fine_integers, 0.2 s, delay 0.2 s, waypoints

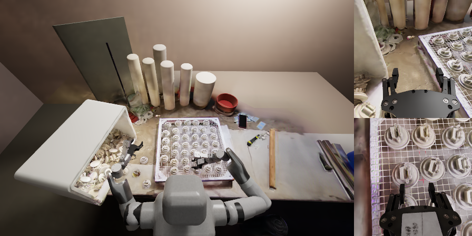R 329 -108 126, 6 69 -72, 100 -6 2, 43. L 464 325 224, 93 -26 -24, -27 -96 0, 70. Camera -57 38 1158, 63 -2 -78, -1 -100 1
32855,-10788,12586,-18374,-17439,-7590,4316,46385,32506,22405,23256,-3186,18215,6980

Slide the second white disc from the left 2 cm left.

32271,-9580,11986,-18080,-17721,-7276,4201,46385,32506,22404,23256,-3186,18215,6980
